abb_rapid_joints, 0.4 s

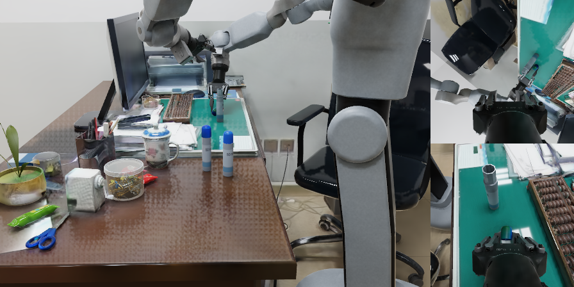R joints 6 58 -76 23 39 31 -78, 570 -337 33, -9 50 -86, 98 19 1, 27. L joints -43 -63 116 -85 53 -4 -50, 486 -86 290, -10 -92 -37, 78 16 -61, 46. Camera -62 1186 488, 36 -87 -34, -92 -38 -1
T_ROB_R: MoveAbsJ [6.1,57.6,-76.0,23.3,39.0,31.3,-78.5], vmax, fine, tool0;
T_ROB_R: g_MoveTo 26.8;
T_ROB_L: MoveAbsJ [-43.3,-62.6,115.9,-85.1,52.6,-4.4,-49.7], vmax, fine, tool0;
T_ROB_L: g_MoveTo 45.8;

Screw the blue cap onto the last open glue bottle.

T_ROB_R: MoveAbsJ [6.1,57.5,-75.9,23.3,39.0,31.3,-78.3], vmax, fine, tool0;
T_ROB_R: g_MoveTo 0.0;
T_ROB_L: g_MoveTo 46.3;
